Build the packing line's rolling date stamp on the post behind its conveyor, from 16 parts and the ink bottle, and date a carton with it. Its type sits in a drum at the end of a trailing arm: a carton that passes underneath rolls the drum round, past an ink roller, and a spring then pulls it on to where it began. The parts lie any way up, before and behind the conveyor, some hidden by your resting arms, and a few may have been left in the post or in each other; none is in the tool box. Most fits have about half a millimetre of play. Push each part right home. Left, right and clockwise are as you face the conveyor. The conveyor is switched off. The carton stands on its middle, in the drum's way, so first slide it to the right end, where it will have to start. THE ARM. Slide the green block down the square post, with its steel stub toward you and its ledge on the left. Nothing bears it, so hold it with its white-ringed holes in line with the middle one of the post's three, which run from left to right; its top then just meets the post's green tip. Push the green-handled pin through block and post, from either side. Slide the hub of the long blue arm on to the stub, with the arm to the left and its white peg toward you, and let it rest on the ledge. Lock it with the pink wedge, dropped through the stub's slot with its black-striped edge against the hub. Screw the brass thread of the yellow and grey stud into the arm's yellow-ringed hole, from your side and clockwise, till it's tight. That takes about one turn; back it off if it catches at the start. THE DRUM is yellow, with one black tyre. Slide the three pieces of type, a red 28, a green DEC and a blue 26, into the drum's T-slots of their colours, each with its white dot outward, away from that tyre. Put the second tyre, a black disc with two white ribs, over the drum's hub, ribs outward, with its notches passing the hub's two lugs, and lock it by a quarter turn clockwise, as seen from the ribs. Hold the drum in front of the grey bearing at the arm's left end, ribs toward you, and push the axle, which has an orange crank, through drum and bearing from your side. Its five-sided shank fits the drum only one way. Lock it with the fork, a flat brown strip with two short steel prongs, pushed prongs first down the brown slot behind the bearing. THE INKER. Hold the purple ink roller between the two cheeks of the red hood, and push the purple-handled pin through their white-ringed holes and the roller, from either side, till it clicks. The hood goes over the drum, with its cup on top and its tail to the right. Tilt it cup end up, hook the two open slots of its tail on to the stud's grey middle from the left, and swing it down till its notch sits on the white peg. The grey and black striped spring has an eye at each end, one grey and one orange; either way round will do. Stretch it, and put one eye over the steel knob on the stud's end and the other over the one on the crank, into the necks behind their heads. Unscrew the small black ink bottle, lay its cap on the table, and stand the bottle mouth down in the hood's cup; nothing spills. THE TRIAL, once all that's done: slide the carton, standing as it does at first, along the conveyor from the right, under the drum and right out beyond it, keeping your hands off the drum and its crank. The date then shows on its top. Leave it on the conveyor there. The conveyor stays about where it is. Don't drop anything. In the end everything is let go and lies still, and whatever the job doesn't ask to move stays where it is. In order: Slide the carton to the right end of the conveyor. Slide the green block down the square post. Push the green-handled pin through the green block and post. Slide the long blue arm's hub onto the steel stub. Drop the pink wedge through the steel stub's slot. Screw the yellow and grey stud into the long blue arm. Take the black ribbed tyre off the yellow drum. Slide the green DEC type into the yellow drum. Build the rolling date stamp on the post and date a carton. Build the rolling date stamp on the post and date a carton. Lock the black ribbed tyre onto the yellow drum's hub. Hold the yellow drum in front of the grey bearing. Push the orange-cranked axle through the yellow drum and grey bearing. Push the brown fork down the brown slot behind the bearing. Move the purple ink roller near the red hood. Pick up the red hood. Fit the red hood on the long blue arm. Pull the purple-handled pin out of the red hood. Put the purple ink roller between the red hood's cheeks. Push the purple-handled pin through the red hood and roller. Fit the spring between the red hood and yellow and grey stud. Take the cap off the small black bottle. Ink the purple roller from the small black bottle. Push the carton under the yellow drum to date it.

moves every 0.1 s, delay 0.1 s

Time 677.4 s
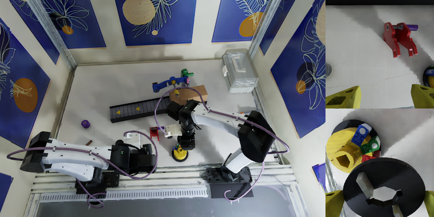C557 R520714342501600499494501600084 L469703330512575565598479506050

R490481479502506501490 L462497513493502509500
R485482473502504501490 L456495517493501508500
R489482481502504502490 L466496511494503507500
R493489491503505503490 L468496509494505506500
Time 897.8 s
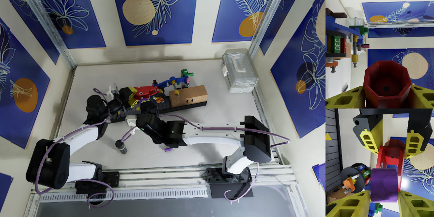C557 R476669363466532588489405530028 L466672382580500560499400501040

R500503500
R500503500
R501502500
hold
hold
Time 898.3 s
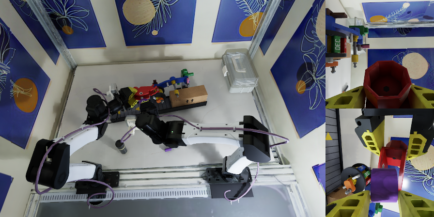C557 R475670363466532588488405529028 L466672382580500560499400501040

hold
R501501504
R501501507
R501501507
R500502509
R499502511500501500500
R498503513
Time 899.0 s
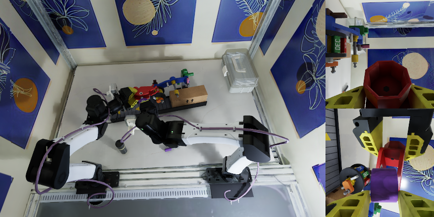C557 R475669363466531589488405529028 L466672382580500560499400501040

R498501514
R498499511
R498496508
R497495506
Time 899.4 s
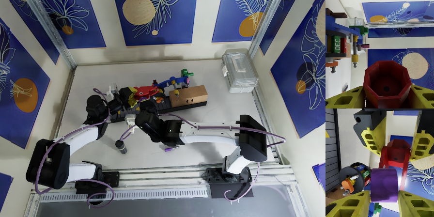C557 R475671366468531589487405528028 L466672382580500560499400501040

R497496505
R497496505
R497496505
R497496505
R497495503
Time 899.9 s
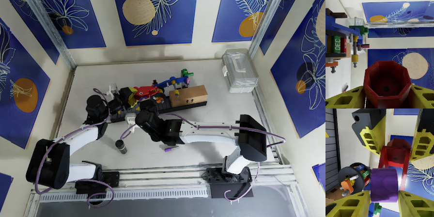C557 R475671367468531589487405529028 L466672382580500560499400501040

R497495501
R498497500
hold
hold
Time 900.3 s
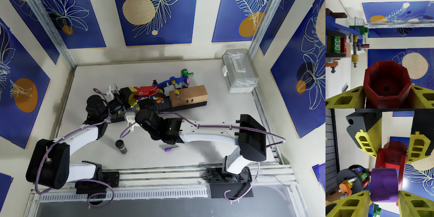C557 R474670367466531589488405529028 L466672382580500560499400501040

hold
R500497499502500500500
R499494498503500501500
R499494498505500502500
R500495498507500502500
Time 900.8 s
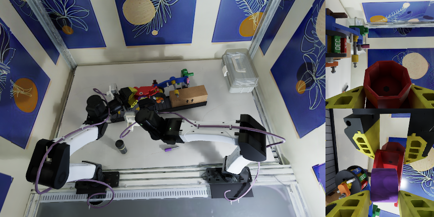C557 R474669367466530589488405528028 L466672382580500560499400501040

R502498499506501502500
R503498500505502502500
R504497499503502502500
R504497499503502502500
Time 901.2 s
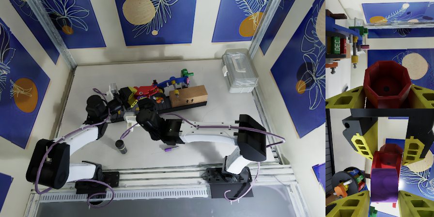C557 R473669367465528589488404525028 L466672382580500560499400501040

R504497499502502502500
R504497499502502502500
R504497499
R504497499
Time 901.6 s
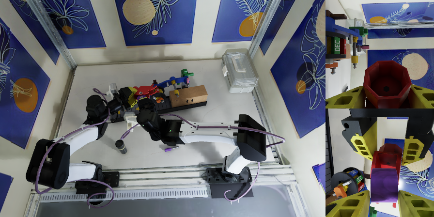C557 R473669368464526590489403524028 L466672382580500560499400501040

R503497499
R503498499
R502498500
R502498500
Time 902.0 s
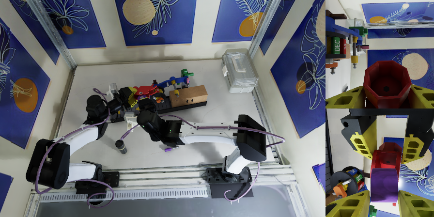C557 R474669367465525590490403523028 L466672382580500560499400501040

R501498500
R501498500
R501498500
R501498500
R501498500
R501498500
R501498500
R501498500
hold
R501498500
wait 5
R500500500502500501500
R500500501504500502500
R500500501506500503500
R499500502507500503500
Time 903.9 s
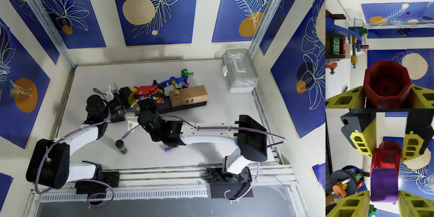C557 R474669367466524591490403522028 L466672382580499560499400500040

R497499501505500502500
R497498501503499502500
R496498501
R496498501
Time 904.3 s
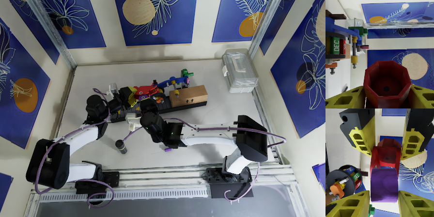C557 R475669368466520592491402518028 L466672382580500560499400501040

R496498501
R496498501
R496498501
R496498501
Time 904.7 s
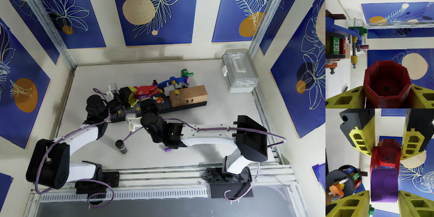C557 R475669368465519592491402517028 L466672382580499560499400500040

R496498501
R497499501 L500502499
R497500500 L500503499
R497500500 L500504499
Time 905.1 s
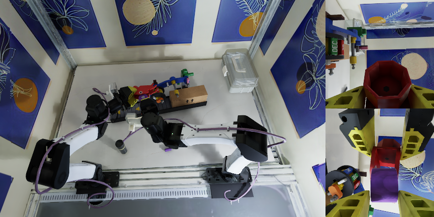C557 R475669368465519592492402517028 L466671383580499560499400499040

R497501501504500502500 L500504499
R497502501507500503500 L500504499
R497502501506500503500 L500503499
R498501500504500502500 L501503499
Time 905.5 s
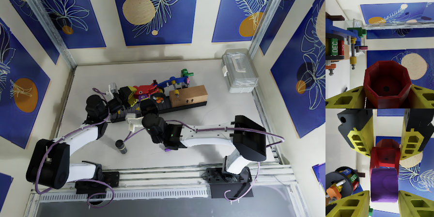C557 R474669368465514593494401513028 L466671383580499561499400499040

R498500500 L501503499
L501503499
L501503499
L501503499
